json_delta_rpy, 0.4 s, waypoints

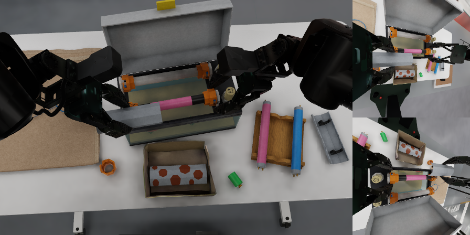R 513 -94 138, 7 52 -85, 98 14 16, 51. L 442 116 184, 5 -49 -87, -99 -14 2, 52. Camera 152 5 824, 41 0 -91, -2 -100 -1

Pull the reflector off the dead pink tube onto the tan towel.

{"right": {"position": {"x": 1.9, "y": 0.9, "z": 3.0}, "rotation": {"roll": 0.1, "pitch": -0.5, "yaw": 0.0}, "grip": 0.56}, "left": {"position": {"x": -27.9, "y": 46.3, "z": -6.9}, "rotation": {"roll": 0.4, "pitch": 0.0, "yaw": -0.6}, "grip": 0.12}}
